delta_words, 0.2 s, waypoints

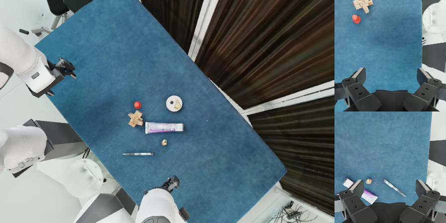R -23 790 -186, 0 100 2, -76 1 -65, 85. L -357 789 166, 11 98 -14, -77 -1 -63, 85. Camera 1048, 0 100 9, 100 0 0

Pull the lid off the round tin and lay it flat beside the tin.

R right 8 down 25 away 40 tipaway 1 tipleft 2 L left 3 down 34 near 2 tipnear 6 cw 1 tipright 5
